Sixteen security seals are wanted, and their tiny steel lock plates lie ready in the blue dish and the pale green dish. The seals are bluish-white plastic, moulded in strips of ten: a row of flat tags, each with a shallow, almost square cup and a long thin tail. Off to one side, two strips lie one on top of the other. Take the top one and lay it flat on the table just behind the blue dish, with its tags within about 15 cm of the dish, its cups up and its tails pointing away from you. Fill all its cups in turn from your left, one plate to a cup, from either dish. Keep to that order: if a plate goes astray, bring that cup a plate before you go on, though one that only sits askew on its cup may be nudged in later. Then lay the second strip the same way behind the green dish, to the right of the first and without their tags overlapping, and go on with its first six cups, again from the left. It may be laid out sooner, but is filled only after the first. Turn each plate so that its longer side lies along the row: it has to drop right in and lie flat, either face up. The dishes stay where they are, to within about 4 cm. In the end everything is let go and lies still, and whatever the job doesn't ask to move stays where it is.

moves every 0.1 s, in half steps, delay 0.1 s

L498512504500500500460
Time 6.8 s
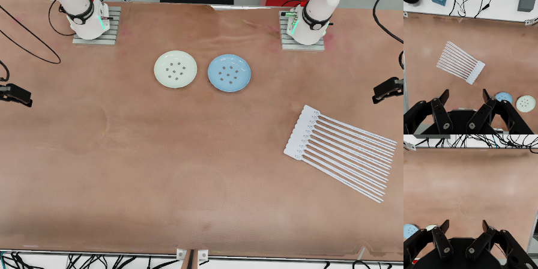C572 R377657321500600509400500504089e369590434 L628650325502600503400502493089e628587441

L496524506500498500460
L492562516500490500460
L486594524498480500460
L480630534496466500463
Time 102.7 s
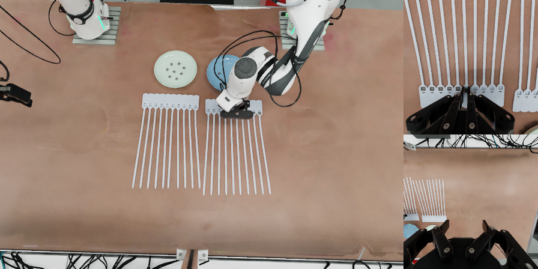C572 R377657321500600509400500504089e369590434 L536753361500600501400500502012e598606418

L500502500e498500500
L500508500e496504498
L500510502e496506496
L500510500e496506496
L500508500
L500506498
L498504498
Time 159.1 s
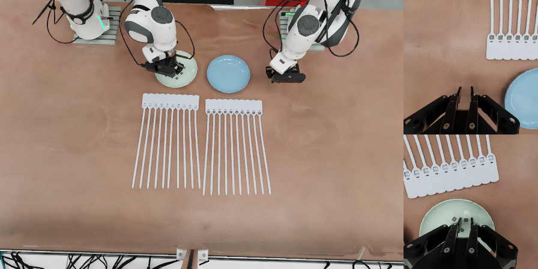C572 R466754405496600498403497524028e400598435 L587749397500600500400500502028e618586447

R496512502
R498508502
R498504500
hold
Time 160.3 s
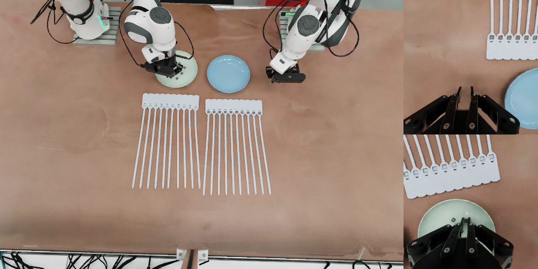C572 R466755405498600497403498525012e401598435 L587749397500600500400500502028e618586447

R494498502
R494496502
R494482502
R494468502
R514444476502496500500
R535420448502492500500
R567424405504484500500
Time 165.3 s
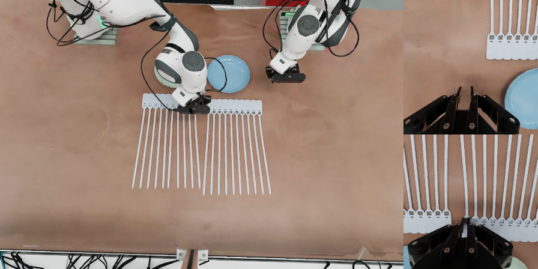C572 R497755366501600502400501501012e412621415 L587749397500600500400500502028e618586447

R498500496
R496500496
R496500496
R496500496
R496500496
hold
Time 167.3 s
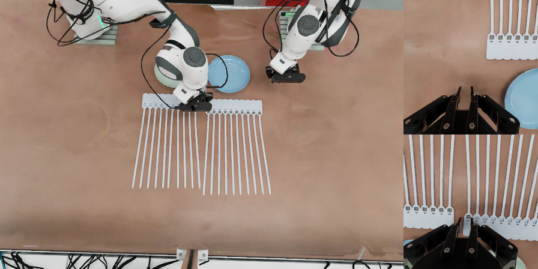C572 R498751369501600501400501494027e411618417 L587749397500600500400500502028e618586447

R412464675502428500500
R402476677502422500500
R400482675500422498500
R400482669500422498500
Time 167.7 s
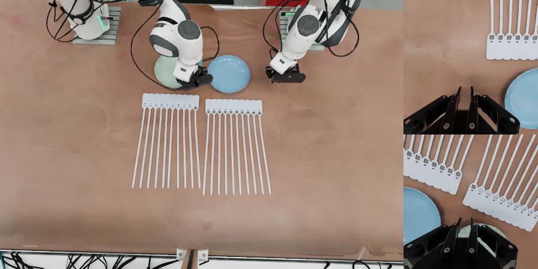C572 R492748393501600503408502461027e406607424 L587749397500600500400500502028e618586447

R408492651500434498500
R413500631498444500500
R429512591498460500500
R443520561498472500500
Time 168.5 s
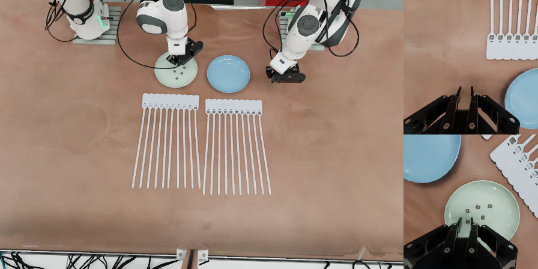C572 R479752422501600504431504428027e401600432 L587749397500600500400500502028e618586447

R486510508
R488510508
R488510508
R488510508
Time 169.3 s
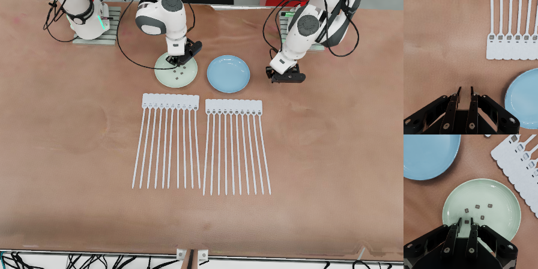C572 R478754422501600503432503427027e402600432 L587749397500600500400500502028e618586447

R494508506
R496506504
R498504502
R498504502
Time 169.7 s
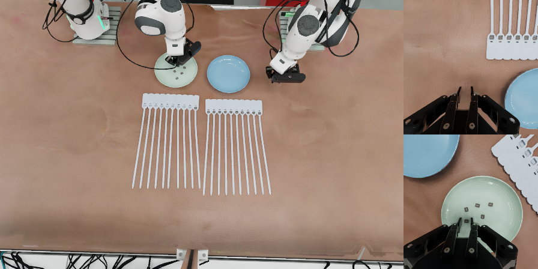C572 R477755423501600503432503427027e402600432 L587749397500600500400500502028e618586447

R498504502
R498504502
R498504502
R496504502
R496504502
R496504502
R496504502
R496504502502500502484
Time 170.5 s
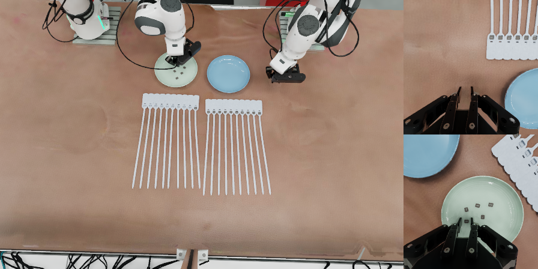C572 R477755423502600503432503427027e402600432 L587749397500600500400500502028e618586447

R496504502502500502484
R496504502502500502484
R492504502
R492504502
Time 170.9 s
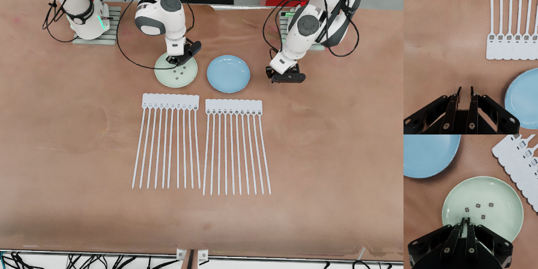C572 R477755423502600503432504427011e402600432 L587749397500600500400500502028e618586447

R490502500
R490488500
R490476500
R498450470502510502500
R507426438500518502500
R525426388498538502500
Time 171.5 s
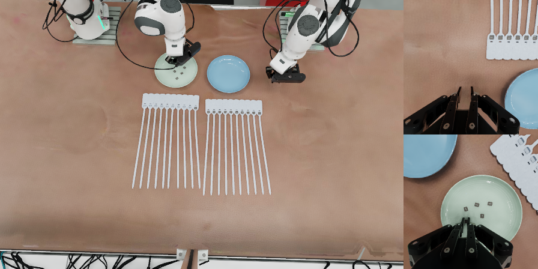C572 R476754422501600505429504429011e401600431 L587749397500600500400500502028e618586447

R539434352496554502500
R548450338496568500500
R552466337498578500500
R558482343502580500500
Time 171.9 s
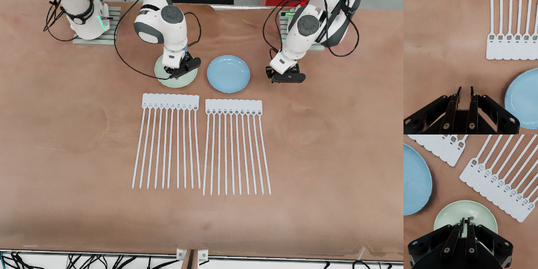C572 R479747400500600501413501451011e399600429 L587749397500600500400500502028e618586447

R566492347504580500500
R569502363504568500500
R569508377504556498500
R561514409504538498500
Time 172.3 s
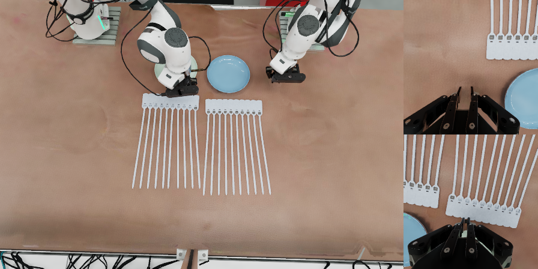C572 R483747377500600500401500488011e402607422 L587749397500600500400500502028e618586447

R553518433504524498500
R544514462504514498500
R538508478502508496500
R534500488502504496500
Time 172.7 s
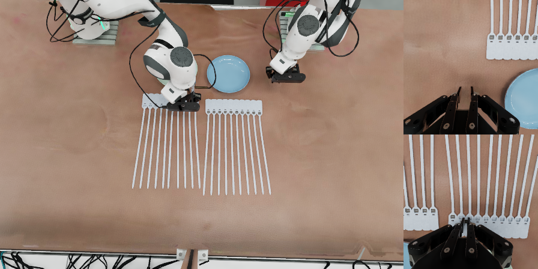C572 R487753366499600501400499500011e407614416 L587749397500600500400500502028e618586447

R530492492
R528484494
R528480494
R526478494
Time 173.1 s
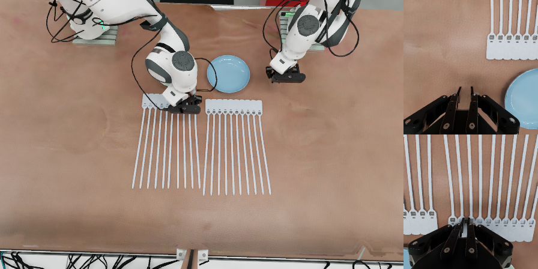C572 R488755366499600502400499501011e408617415 L587749397500600500400500502028e618586447

R526478496
R526478496
R526478496
R522480496
R512486498
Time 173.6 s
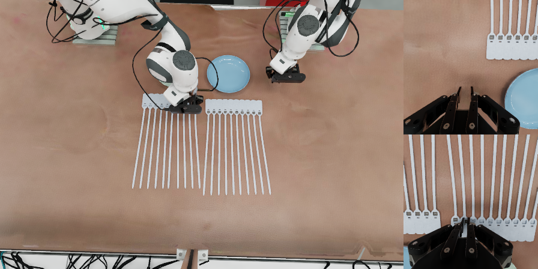C572 R490754365501600501400501501011e408617415 L587749397500600500400500502028e618586447

R502492500
R496498500
R494498502
R496498502
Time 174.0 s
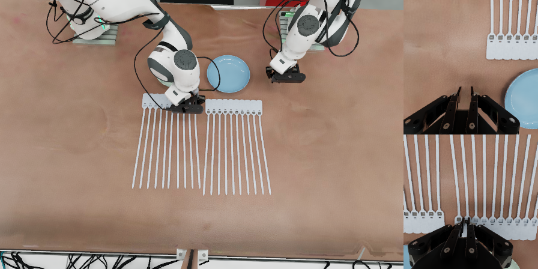C572 R491753365501600501400501502011e409617415 L587749397500600500400500502028e618586447

hold
hold
hold
R498502500e500500500
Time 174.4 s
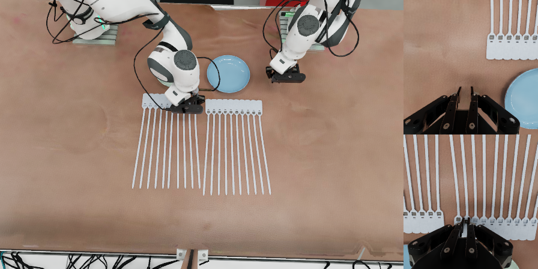C572 R491753365501600502400501502011e409617415 L587749397500600500400500502028e618586447

R498510500e504504498
R498512500e504506498
R498512502e504506498
R500512502
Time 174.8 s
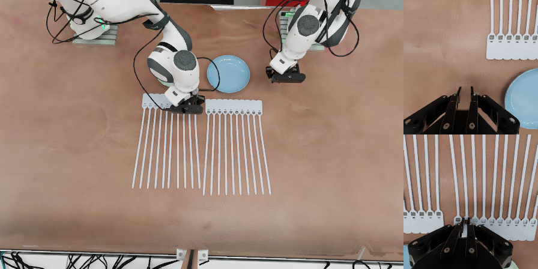C572 R491753365501600502400501501011e409617415 L587749397500600500400500502028e618586447

R500512502
R500510502
R500510502
R502508502
R502506500
R504504500
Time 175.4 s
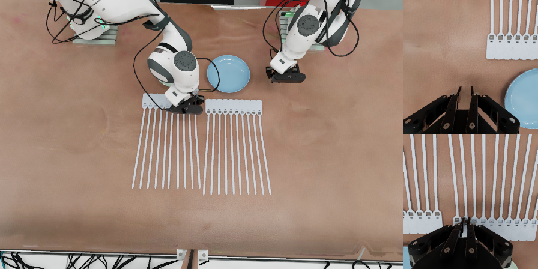C572 R490754365500600502400500501011e409617415 L587749397500600500400500502028e618586447

R504502498
R504500498
hold
hold
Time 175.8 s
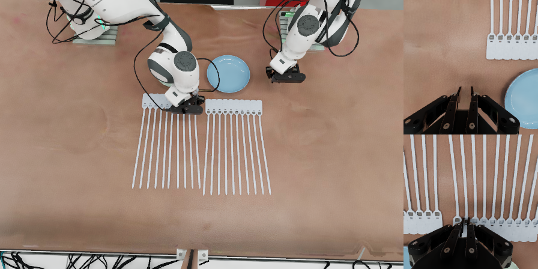C572 R491755365501600502400501501011e409617415 L587749397500600500400500502028e618586447

hold
hold
R498500500500500502516
R498500500500500502516
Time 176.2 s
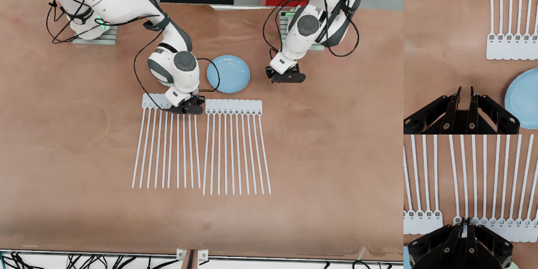C572 R491755365501600502400501501011e409617415 L587749397500600500400500502028e618586447

R498500500500500502516
hold
R498486502500502502500
R496472504
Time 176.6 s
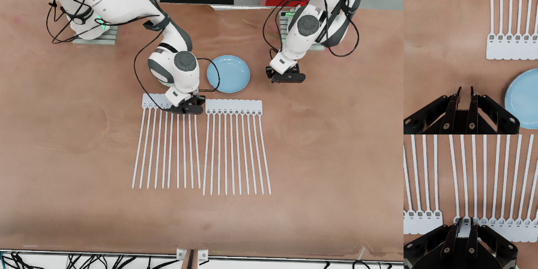C572 R491755365501600502400501501027e409617416 L587749397500600500400500502028e618586447

R480450540500520502500
R467430574500536502500
R445434621498556504500
R426444655498570504500
R412458671496580504500
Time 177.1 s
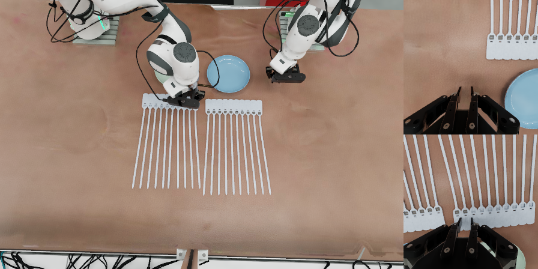C572 R490750374501600502402500520027e408612420 L587749397500600500400500502028e618586447

R402470673496584504500
R404482657494578502500
R409490643494570502500
R425504609496552500500
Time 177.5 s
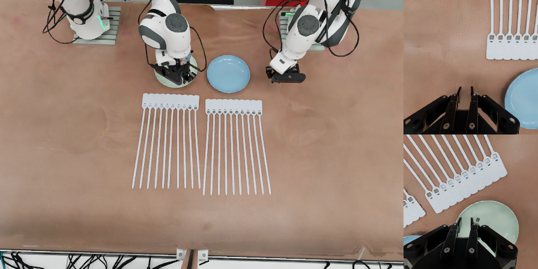C572 R480749398499600501417498556027e405601433 L587749397500600500400500502028e618586447

R441514579498538500500
R458516544498524498500
R472516522498514498500
R482510510498508498500
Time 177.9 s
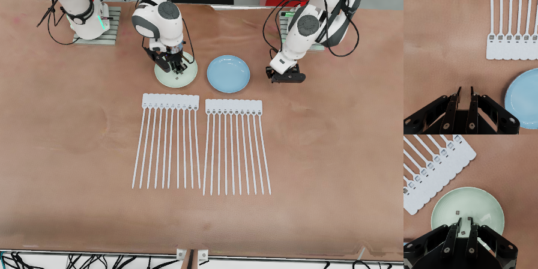C572 R473753411498600501429498570027e404598439 L587749397500600500400500502028e618586447

R488508508
R492506506
R494506506
R494506506
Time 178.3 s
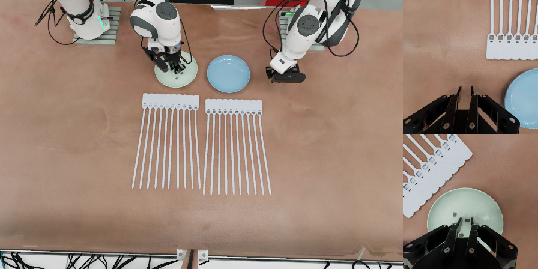C572 R472754411499600500430499572027e404598439 L587749397500600500400500502028e618586447

R494508506
R494508506
R494508506
R494508506
R496508506
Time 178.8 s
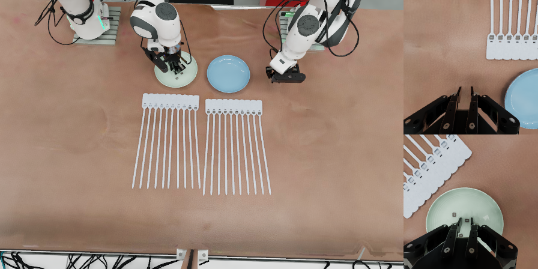C572 R472755411499600501430499572027e404598439 L587749397500600500400500502028e618586447

R496508506
R496508506
R496506504
R496504504
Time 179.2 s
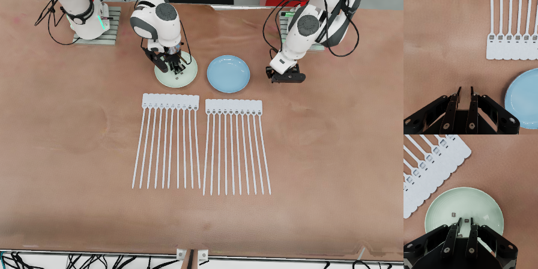C572 R472755412499600501430499572027e404598439 L587749397500600500400500502028e618586447

R496504502
R496502504
R494502502
R494502502
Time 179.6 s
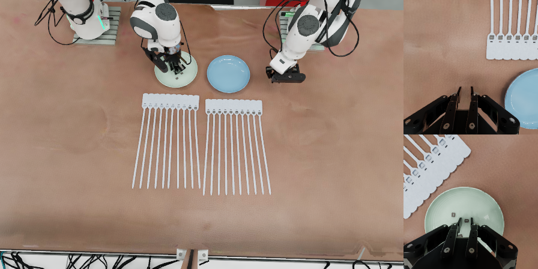C572 R472755412499600500431499572027e405598438 L587749397500600500400500502028e618586447

R494502502
R494502502
R494502502498500502484
R494502502498500502484
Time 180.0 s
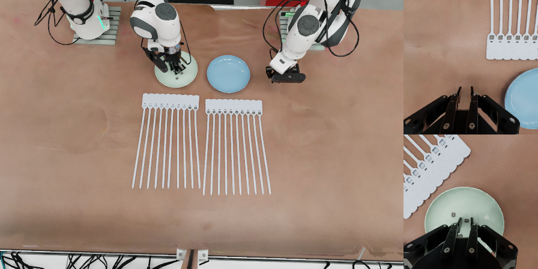C572 R472755412499600500431499573027e405598439 L587749397500600500400500502028e618586447

R492504502500500502484
R490504504
R490502504
R490502504
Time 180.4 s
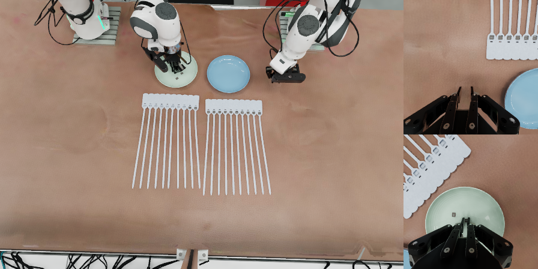C572 R472755412499600499431500573012e404598439 L587749397500600500400500502028e618586447

R490490504
R490478504
R496452482500492502500
R502426458500484502500
R519426414502462500500
R537432378502444498500
R547450360504430496500
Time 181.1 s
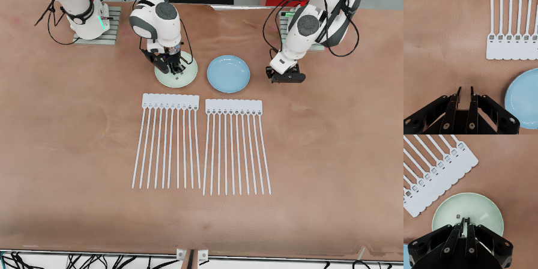C572 R472751406498600499423499564012e402597438 L587749397500600500400500502028e618586447

R553470355506422496500
R559490359508420496500
R567504363508422496500
R565516379508436496500
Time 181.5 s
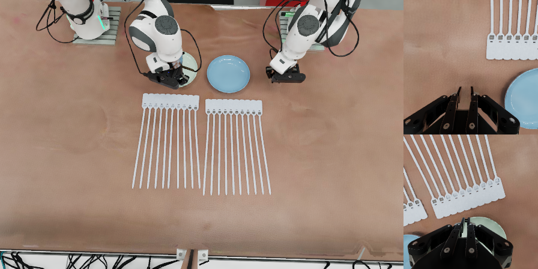C572 R475745384499600498405500531012e401600431 L587749397500600500400500502028e618586447

R561524393506448498500
R551528419506466498500
R543528442504478498500
R536522462504486498500
